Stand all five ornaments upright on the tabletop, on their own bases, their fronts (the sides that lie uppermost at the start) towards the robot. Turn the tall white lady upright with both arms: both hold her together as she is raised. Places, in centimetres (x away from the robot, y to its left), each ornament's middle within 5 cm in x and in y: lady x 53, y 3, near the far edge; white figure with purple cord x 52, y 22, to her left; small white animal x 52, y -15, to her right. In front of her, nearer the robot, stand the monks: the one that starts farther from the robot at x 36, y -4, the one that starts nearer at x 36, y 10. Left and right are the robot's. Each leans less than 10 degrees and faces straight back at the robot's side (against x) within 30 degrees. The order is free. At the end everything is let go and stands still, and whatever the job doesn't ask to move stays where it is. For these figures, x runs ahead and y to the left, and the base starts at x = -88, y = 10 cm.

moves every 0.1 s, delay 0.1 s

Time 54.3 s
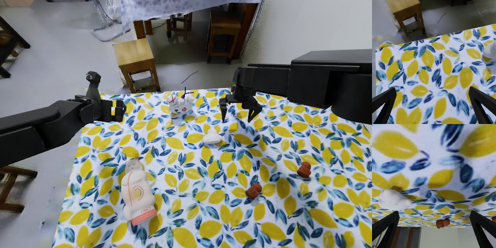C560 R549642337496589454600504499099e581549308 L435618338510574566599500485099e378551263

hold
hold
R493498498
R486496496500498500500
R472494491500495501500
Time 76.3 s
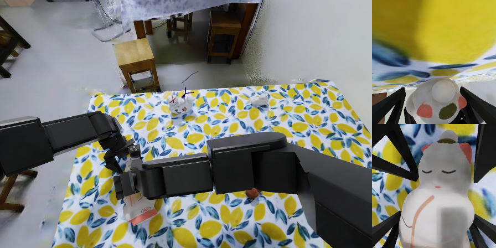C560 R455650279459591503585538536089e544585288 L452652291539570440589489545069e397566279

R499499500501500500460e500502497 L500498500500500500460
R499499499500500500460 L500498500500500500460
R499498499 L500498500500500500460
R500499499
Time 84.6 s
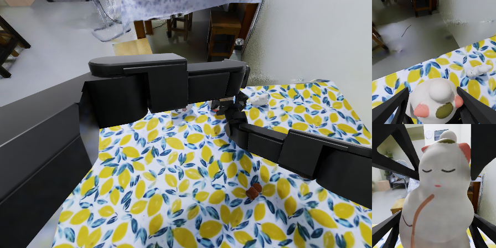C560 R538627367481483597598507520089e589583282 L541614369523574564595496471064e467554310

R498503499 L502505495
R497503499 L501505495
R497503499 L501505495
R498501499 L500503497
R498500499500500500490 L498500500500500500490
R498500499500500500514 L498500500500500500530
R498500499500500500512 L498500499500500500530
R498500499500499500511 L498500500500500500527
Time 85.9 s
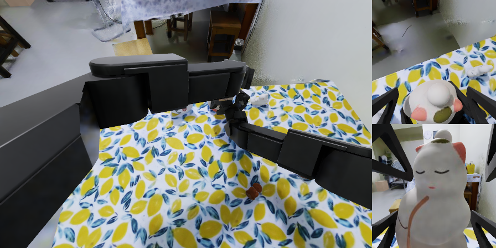C560 R538627368482483597598506519099e589583282 L541614369522574564596496471092e467554310

R499501494 L498496496
R500501489 L500492493
R501501486 L496490493
R502501482 L494486492
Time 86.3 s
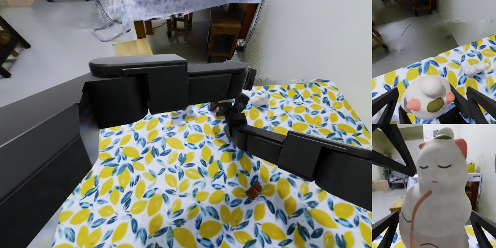C560 R538628366482483597598507519099e589584281 L542613366523574563596496471092e466554310

R507501481 L494483491
R508502479 L496481492
R506501479 L497480494
R506500482498500501500 L492485495
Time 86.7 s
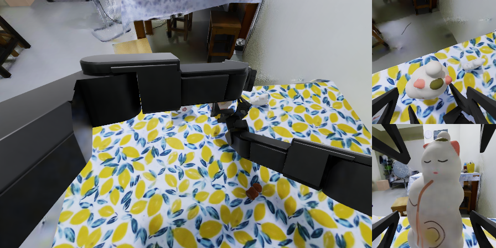C560 R539629359482483597598506519099e592585277 L540609362522575563596495471092e463553311

R508499485497500501500 L487489496
R513498487493501502500 L473495496501500501500
R518499487488502503500 L464497496501499501500
R518497487489502504500 L464499495
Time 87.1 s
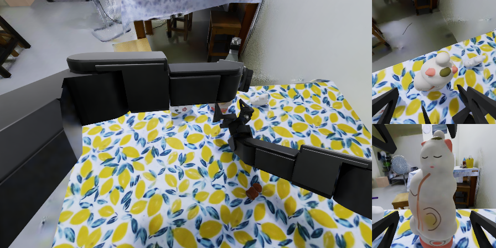C560 R542631354483491598598509518099e597585273 L534607359522574563596495472092e456553311

R517495488490502504490 L465500493501499501500
R516495489488503504490 L466502489
R518494488488503504495 L464504487
R512493492494502503500 L475503492500500500500
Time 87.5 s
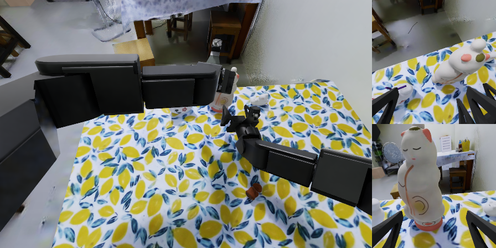C560 R548632349487508599598515512089e605582270 L520608357521574564596496473092e444553310

R512493492494502503491 L476502493500499500505
R514497490490502504490 L472501491501499500505
R520495487488503504494 L466501488
R517494492493503502500 L470502495
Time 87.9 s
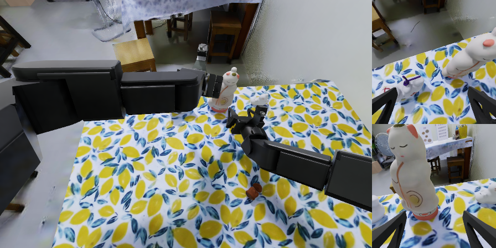C560 R552633346489520597598520507079e610579267 L510609354520574564597496474096e434554308

R512493492494502503490 L473501495500499501500
R513496490490502504490 L473499492500499500500
R519495487488502504495 L467501488
R517494493493502502500 L471503494
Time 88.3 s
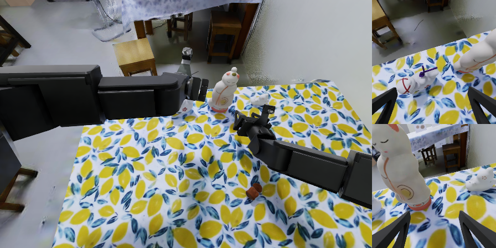C560 R557634342491533594597524501068e615576265 L499611352519574564597497476096e424555304

R513493493494502502490 L473501495501498501500
R513496490490503503490 L474498493
R517494488488503504495 L466501488
R515492494494502502500 L468501495
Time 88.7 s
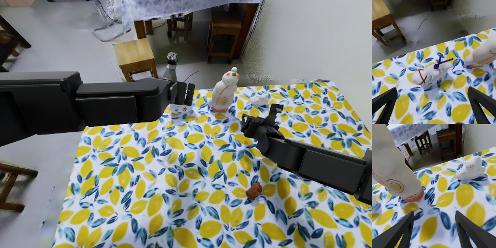C560 R562634338492546588596527494057e620572263 L488613349518574565597498476096e415555300

R513492495494502502500 L472499496500498500500
R513495492490502503500 L475497494501499499500
R519492491489503503500 L466500490
R517490496494502501500 L469501494500497501500
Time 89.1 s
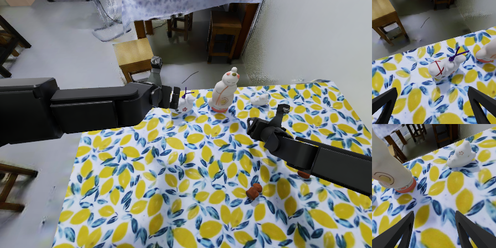C560 R567636333493559581595529487057e624568261 L477614347517574565597497478096e405554294

R513488498495502502500 L472499495
R512490495492502504500e511487493 L475497494501500499500
R519489494490503503500 L464500490500498500500
R517490498495503501500 L467500495500497501500
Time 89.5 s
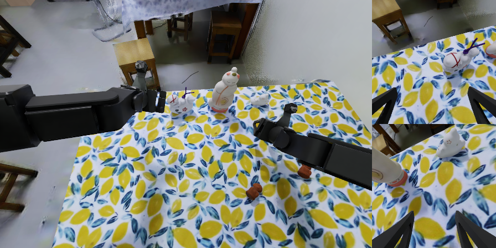C560 R571636330493569572593530481057e627565259 L466615344515574565598498479096e397552288

R513492496494502501500 L474499495500498500500
R512494491490502503500 L474498494
R519490493490503503500 L464501490500498500500
R517487501496502501500 L467500494500497502500
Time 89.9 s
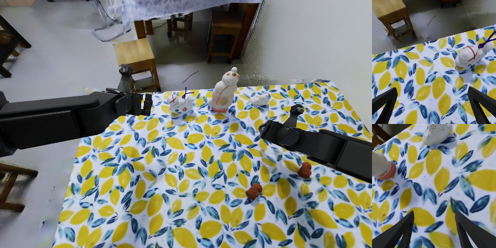C560 R576638325492579561592529473057e630561257 L455616342514574566598498481096e389550281

R514489500495502502500 L473500495500498501500
R513492494490502503500 L474499494
R521491495490503502500 L463502491500498500500
R527490494488505502500 L457501493500495502500
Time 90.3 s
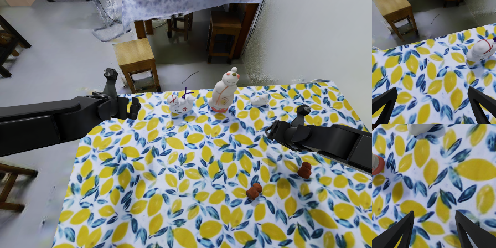C560 R581638321491586550590529467057e633556256 L445618339514574566598498481096e383547275

R528492489484505504500 L469500496500497501500
R533492491484505503500 L484499500
R537493492484506502500 L489499502
R535495489483506502500 L491498503
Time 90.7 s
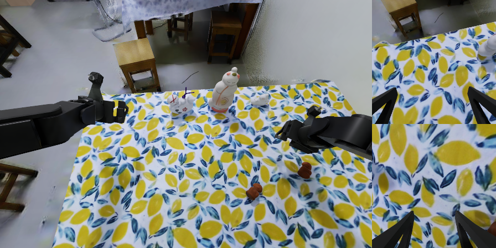C560 R588637315486595528587525457057e636549256 L437618337512575565598499483096e379544269

R534497487482506502500 L492498503
R534497487482506502500e504490497 L492498503
R535497488483507502500e503492497 L492498503
R535496490484507502500 L493498502
